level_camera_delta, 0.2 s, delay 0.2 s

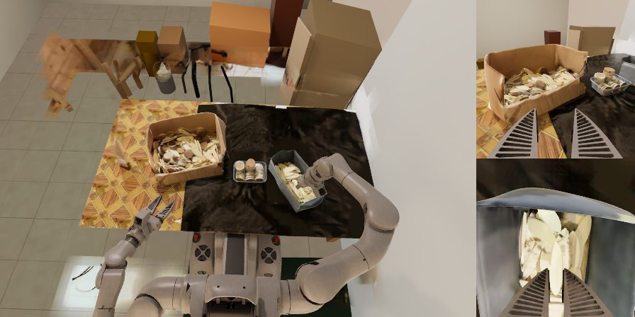R 336 1279 493, -8 98 16, -88 0 -47, 21. L -328 1155 373, 34 44 83, 93 0 -38, 59. Camera 1352, 0 89 46, 100 -1 0

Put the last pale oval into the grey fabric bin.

R500508501500500500513 L500500500500500500501
